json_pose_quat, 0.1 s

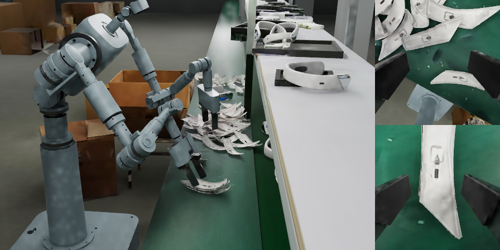R 454 -196 56, 47 -15 -87, -31 -95 0, 72. L 479 198 155, 6 16 -98, 50 -86 -11, 88. Camera 563 -1778 865, -9 93 -34, 100 10 0
{"right": {"position": [0.454, -0.196, 0.056], "rotation": [0.040, 0.954, -0.153, 0.253], "gripper": 0.072}, "left": {"position": [0.479, 0.198, 0.155], "rotation": [0.071, -0.962, -0.257, -0.051], "gripper": 0.088}}

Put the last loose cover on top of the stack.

{"left": {"position": [0.478, 0.197, 0.154], "rotation": [0.070, -0.962, -0.258, -0.049]}}
